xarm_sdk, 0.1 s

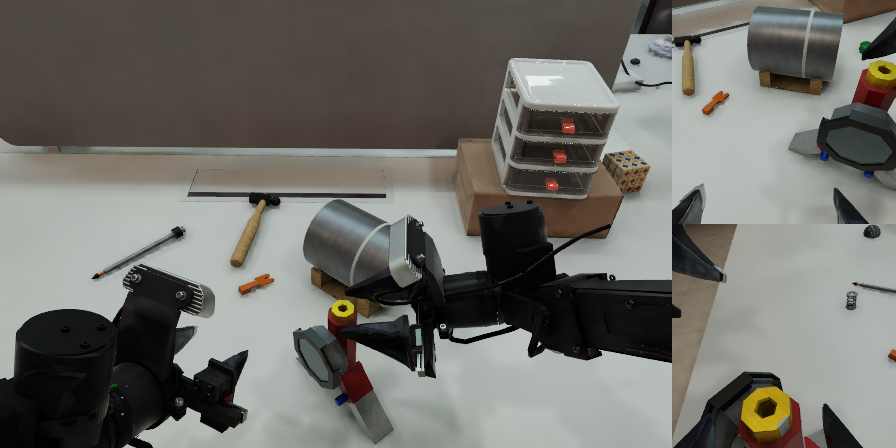R 357 -18 155, 10 96 -26, 99 -10 1, 54. L 297 124 169, 81 -40 -42, -44 -90 1, 63. Camera -43 1 606, 77 0 -63, 0 -100 0
right.set_servo_cartesian([357.3, -18.2, 154.5, 177.6, -75.2, 86.5])
right.set_gripper_position(528)
left.set_servo_cartesian([296.7, 123.8, 169.3, 179.3, -65.1, -25.3])
left.set_gripper_position(616)

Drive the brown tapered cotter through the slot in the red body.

right.set_servo_cartesian([356.3, -20.6, 157.5, 177.3, -75.7, 87.0])
right.set_gripper_position(543)
left.set_servo_cartesian([296.6, 123.9, 169.1, 179.3, -65.0, -25.3])
left.set_gripper_position(620)
